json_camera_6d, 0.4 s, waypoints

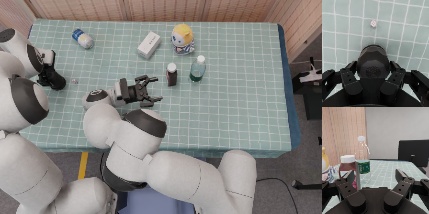R -9 -83 1016, 98 -21 5, 21 93 -31, 85. L -529 -145 1101, 3 32 95, 4 95 -32, 69. Camera 1071, -1 -32 -95
{"right": {"position": [-0.009, -0.083, 1.016], "rotation": [-0.019, -0.318, -0.948, 0.212, 0.925, -0.315], "gripper": 0.085}, "left": {"position": [-0.529, -0.145, 1.101], "rotation": [0.999, -0.047, -0.018, 0.039, 0.946, -0.321], "gripper": 0.069}}

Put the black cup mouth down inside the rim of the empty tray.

{"right": {"position": [-0.009, -0.083, 1.016], "rotation": [-0.019, -0.318, -0.948, 0.211, 0.925, -0.315], "gripper": 0.085}, "left": {"position": [-0.533, -0.142, 1.112], "rotation": [0.976, -0.112, -0.186, 0.046, 0.945, -0.324], "gripper": 0.029}}
